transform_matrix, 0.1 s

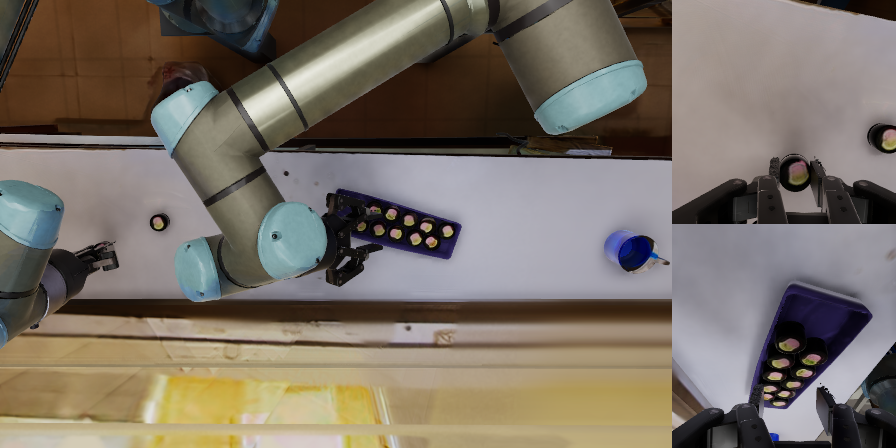R -433 -47 66, 0 -71 -71, 100 -1 0, 48. L -473 406 47, 0 0 -100, 18 -98 1, 29. Camera -253 1 848, -21 1 -98, 0 -100 -1
right matrix: 0.010 1.000 -0.005 -0.433 0.709 -0.011 -0.705 -0.047 -0.705 0.004 -0.709 0.066; gripper: 0.048
left matrix: 0.984 0.177 0.003 -0.473 0.177 -0.984 -0.005 0.406 0.002 0.005 -1.000 0.047; gripper: 0.029

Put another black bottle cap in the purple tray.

right matrix: 0.009 1.000 -0.007 -0.433 0.837 -0.011 -0.547 -0.096 -0.548 0.000 -0.837 0.098
left matrix: 0.984 0.176 -0.002 -0.472 0.176 -0.984 -0.005 0.395 -0.003 0.004 -1.000 0.079; gripper: 0.000
